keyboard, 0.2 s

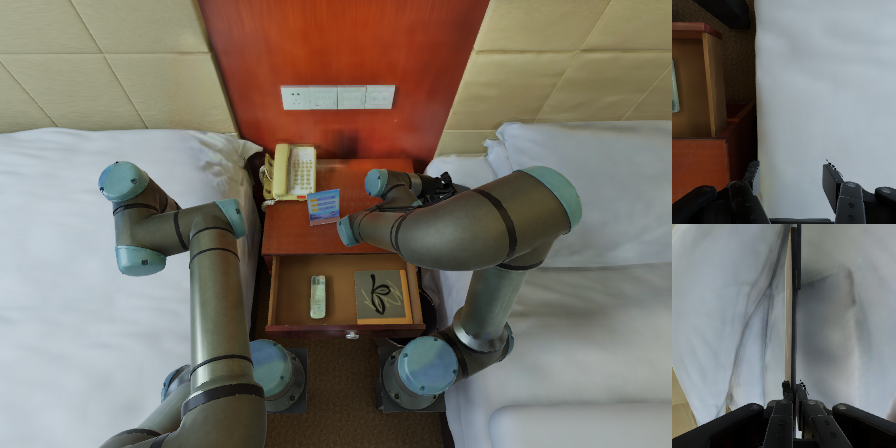R 364 918 665, 82 50 28, -47 87 -17, 5. L -369 808 435, 0 99 17, -100 1 -1, 56. Camera 1039, 0 86 51, 100 0 0

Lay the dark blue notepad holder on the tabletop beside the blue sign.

R> d1 r30 x5 L> x1
